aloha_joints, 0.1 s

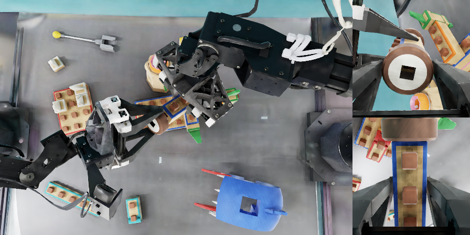R joints -17 13 -11 14 84 121, 79 -36 221, -21 14 -97, -75 -66 7, 31. L joints -11 -9 33 -97 -46 148, 36 20 251, 37 -84 -41, -52 17 -83, 51. Camera -13 -23 721, 12 0 -99, 2 -100 0
[-0.196, -0.163, 0.581, -1.695, -0.798, 2.590, 0.77, -0.303, 0.222, -0.185, 0.251, 1.464, 2.105, 0.47]

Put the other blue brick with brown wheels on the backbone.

[-0.187, -0.151, 0.576, -1.690, -0.787, 2.590, 0.15, -0.303, 0.222, -0.185, 0.251, 1.464, 2.105, 0.00]
